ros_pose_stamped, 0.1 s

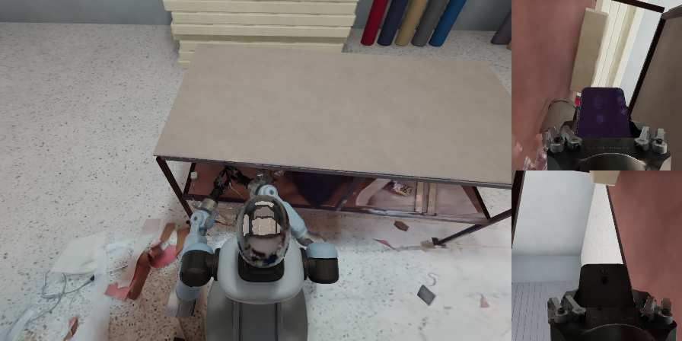R 545 162 163, 64 73 -24, -14 -20 -97, 77. L 522 159 168, 93 -37 -5, 13 21 97, 75. Camera -172 29 1271, 54 -2 -84, -1 -100 1
right_pose: {position: {x: 0.5454, y: 0.1621, z: 0.1633}, orientation: {x: -0.741, y: 0.268, z: -0.222, w: 0.574}}
right_gripper: {position: 0.0766}
left_pose: {position: {x: 0.5217, y: 0.1593, z: 0.1678}, orientation: {x: 0.544, y: 0.476, z: 0.312, w: 0.617}}
left_gripper: {position: 0.0745}

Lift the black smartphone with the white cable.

right_pose: {position: {x: 0.5454, y: 0.1621, z: 0.1629}, orientation: {x: -0.742, y: 0.268, z: -0.222, w: 0.574}}
right_gripper: {position: 0.0359}
left_pose: {position: {x: 0.5217, y: 0.1592, z: 0.1678}, orientation: {x: 0.544, y: 0.476, z: 0.311, w: 0.617}}
left_gripper: {position: 0.0389}
